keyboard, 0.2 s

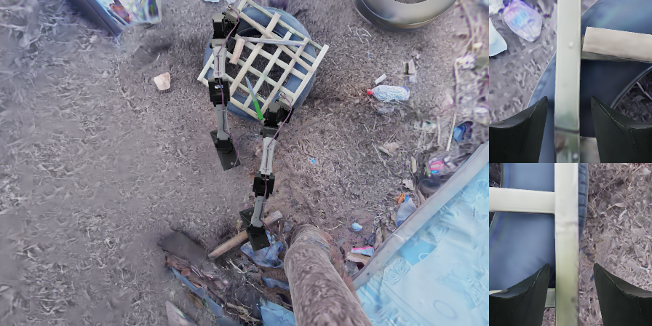R 164 1803 358, 56 55 62, 81 -22 -55, 49. L -124 1808 815, 36 53 76, 87 10 -48, 48. Camera 2010, -3 100 5, 100 3 0

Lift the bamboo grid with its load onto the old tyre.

R> a5 r20 s12 k1 L> a3 r9 s14 k2
